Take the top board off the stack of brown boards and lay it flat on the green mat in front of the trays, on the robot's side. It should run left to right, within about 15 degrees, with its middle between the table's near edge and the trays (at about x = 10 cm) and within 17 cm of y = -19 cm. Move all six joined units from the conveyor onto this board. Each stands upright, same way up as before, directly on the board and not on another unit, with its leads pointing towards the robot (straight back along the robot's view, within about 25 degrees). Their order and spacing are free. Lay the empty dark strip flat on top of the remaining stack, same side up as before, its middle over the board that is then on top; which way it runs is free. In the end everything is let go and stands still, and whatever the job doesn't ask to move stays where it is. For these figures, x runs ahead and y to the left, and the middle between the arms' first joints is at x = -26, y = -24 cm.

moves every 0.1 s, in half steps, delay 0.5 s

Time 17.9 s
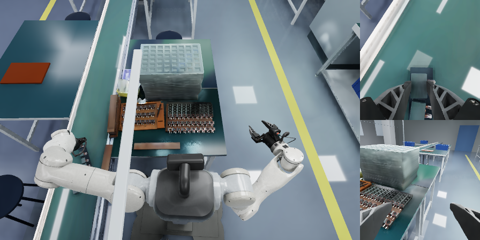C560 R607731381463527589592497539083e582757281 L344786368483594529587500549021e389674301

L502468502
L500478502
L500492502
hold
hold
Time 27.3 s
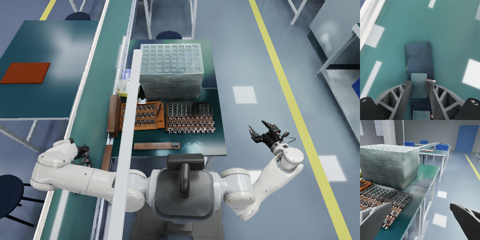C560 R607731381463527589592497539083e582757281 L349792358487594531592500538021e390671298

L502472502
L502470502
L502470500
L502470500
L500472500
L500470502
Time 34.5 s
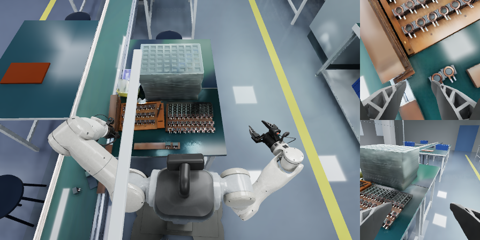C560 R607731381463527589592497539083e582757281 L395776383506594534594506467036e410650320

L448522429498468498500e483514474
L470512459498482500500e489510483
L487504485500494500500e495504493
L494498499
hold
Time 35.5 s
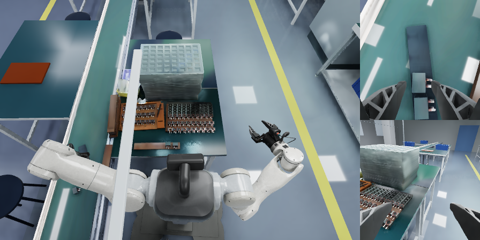C560 R607731381463527589592497539083e582757281 L355785347488594531593500538036e397657303

L500530498
L500528500
L500516500
L500510500
L498508500
L498506498500500500464
L498502500500500500464
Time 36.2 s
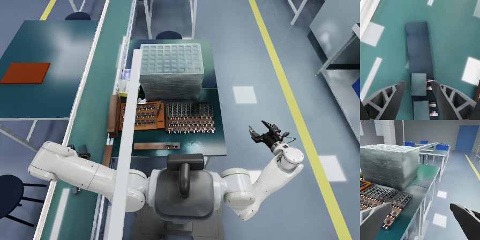C560 R607731381463527589592497539083e582757281 L355790347488594532593499538036e395660303

L500502500500500500479
L500502500500500500480
L502502500500500500480
L502502498500500500480
L502490498
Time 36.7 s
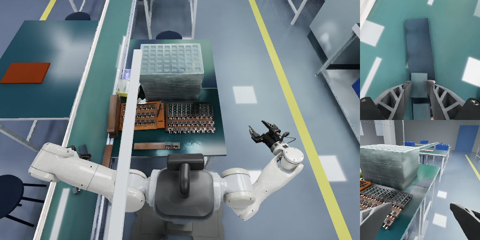C560 R607731381463527589592497539083e582757281 L355792347488594532593499538021e394662303

L502478498
L500468502
L500470502
L500470500
L500470500
L500470502
L500470502
L500480500
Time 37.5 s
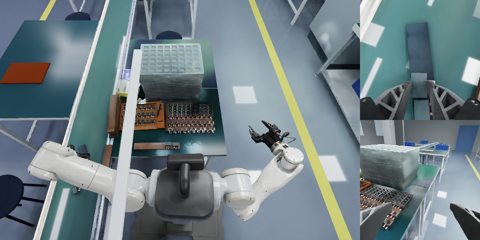C560 R607731381463527589592497539083e582757281 L355788347487594532593500538021e396659303

L500492500
hold
hold
hold
hold
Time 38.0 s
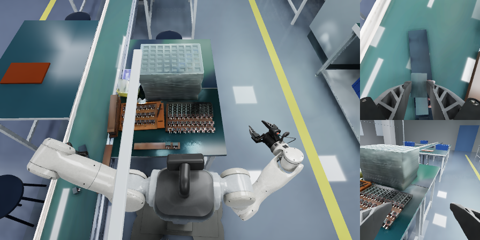C560 R607731381463527589592497539083e582757281 L355781347487594532593500538021e399654303

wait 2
L504494511500506502490e505496505
L514480540501518506490e515488518
L532462579503538513490e528478533
L561452614504556517490e541470548
L599454635502570519490e554470563
L645466643500584516490e568474574
L690486630497594514490e578482581
L729510602494600509490e586490583
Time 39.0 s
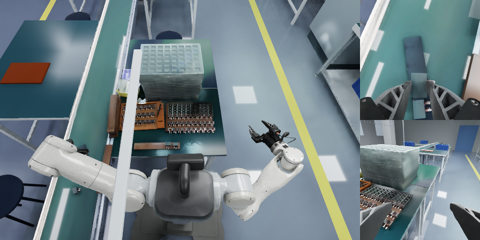C560 R607731381463527589592497539083e582757281 L357777353487593534596503528021e402651306

L759534561489602502490e591502581
L767552514484600499490e592512576
L759562469483596494490e590520567
L734560435482586490490e582526555
L691552415482570490490e569526542
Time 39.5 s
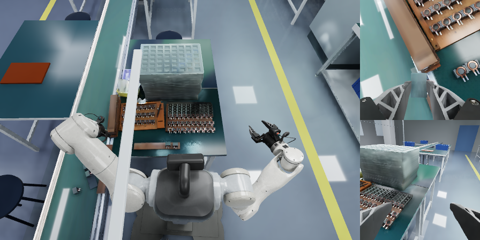C560 R607731381463527589592497539083e582757281 L393768387501592540588518455021e419645323

L638538424486552491490e551522530
L579522448491532494490e529516517
L529508478497512497490e511506506
L507502495
hold
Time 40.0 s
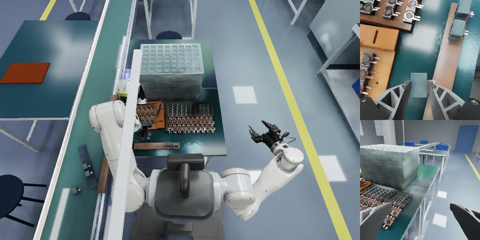C560 R607731381463527589592497539083e582757281 L457780384529595513522506403021e441648340

hold
hold
L500514500
L500524500
L500526500
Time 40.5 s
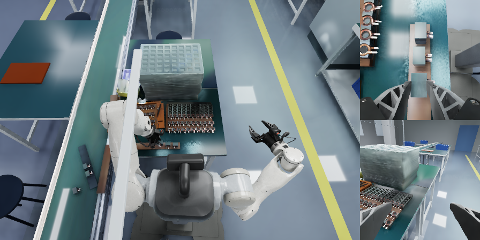C560 R607731381463527589592497539083e582757281 L472784376534594501503500400021e447651344

L500522502
L500514502
L500510502
L502510502
L502506500500500500517
L502502500500500500517
L500500502500500500513
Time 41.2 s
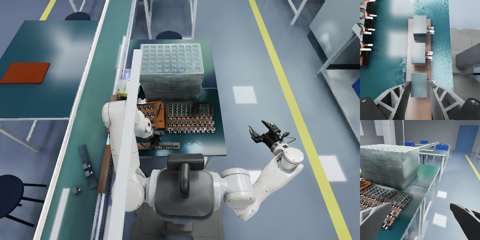C560 R607731381463527589592497539083e582757281 L472789376534594501503500400021e448654346

hold
hold
hold
hold
L500488500
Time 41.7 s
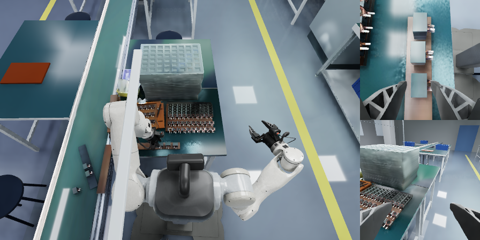C560 R607731381463527589592497539083e582757281 L472791376534594501503500400036e448656347

L500476500
L500470500
L500470498
L500470500
L500474500
L500486500
L500496498
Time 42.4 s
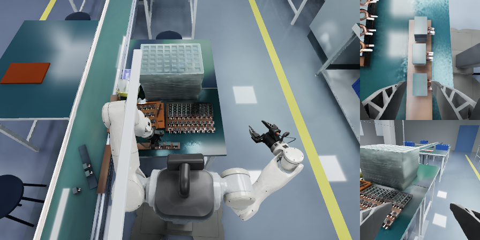C560 R607731381463527589592497539083e582757281 L472788376534594501503500400036e448653346

L500498498
hold
hold
hold
L486496507502494500500e495498497
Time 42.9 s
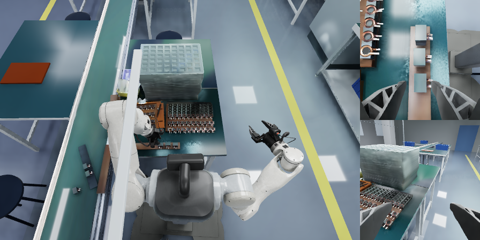C560 R607731381463527589592497539083e582757281 L472782376534594501503500400036e447649342

L449490528503478503500e479494491
L395482550507454504500e459488483
L343472562511434505500e439484470
L300466552513418505500e425484459
L271466527514406503500e417486449
L253474488510398500500e411492441
L252488443507396497500e410500433
L267504404505396497500e415508430
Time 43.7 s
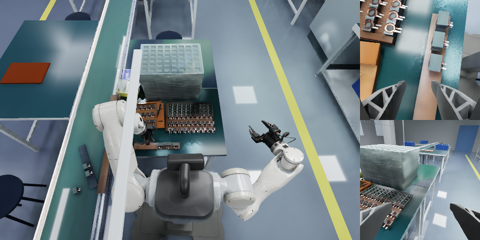C560 R607731381463527589592497539083e582757281 L456779383531594512527503404036e441647339

L297520369501400494500e421516429
L338534352498410489500e431522434
L379544351496422489500e441526442
L417544367496436491500e453526451
L449536397495454493500e467520462
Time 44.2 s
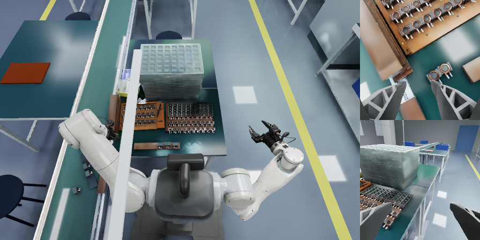C560 R607731381463527589592497539083e582757281 L395774379506592539593509464036e419646325

L473520439497474495500e482512478
L489506477498490500500e495504493
L497500497
hold
hold
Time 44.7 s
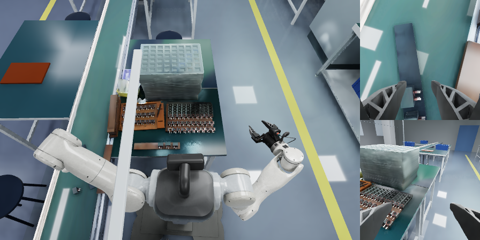C560 R607731381463527589592497539083e582757281 L362784343487594533593500536036e403652310

hold
hold
L498510500
L500522500
L500526498
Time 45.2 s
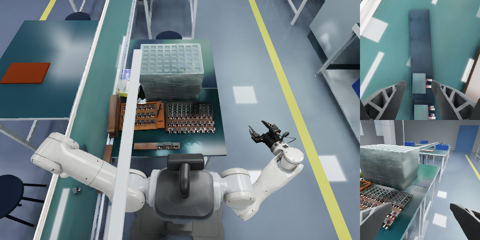C560 R607731381463527589592497539083e582757281 L360786338485594531590500544036e400653307

L498522500
L498516502
L498510502
L498508502
L496506499500500500464
L496502501500500500464
L498500500500502500479
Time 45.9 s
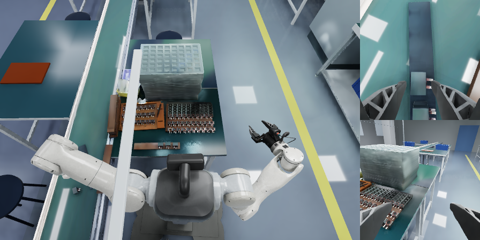C560 R607731381463527589592497539083e582757281 L360791338485594530590500544036e398657307

L500500500500502500480
L498500500500500500480
L498500500500500500480
L500488500
L500476500
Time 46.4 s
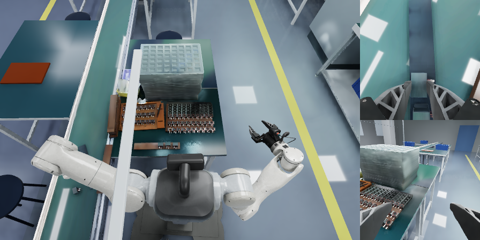C560 R607731381463527589592497539083e582757281 L360792338485594530590500544021e398658307

L500470502
L500472500
L502472500
L502474500
L502486500
L500496500
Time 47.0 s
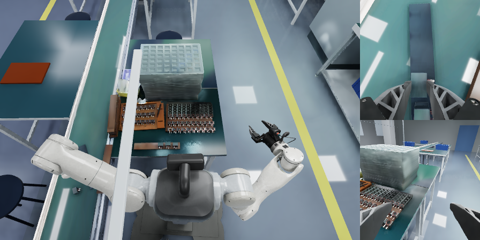C560 R607731381463527589592497539083e582757281 L359789338486594530590500543021e399656308

hold
hold
hold
L504496509502504500490e502498502
L519492535502518502490e508494510
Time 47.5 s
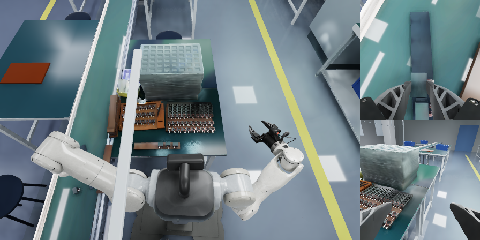C560 R607731381463527589592497539083e582757281 L360784338486594530590500543021e402651308

L542488569501538504490e515492524
L567486595501556504490e523492536
L595488609499570504490e529492543
L623490613499580504490e536492551
L650496609497588503490e543496557
L674504594495596503490e546500561
L690512575496598499490e548506560
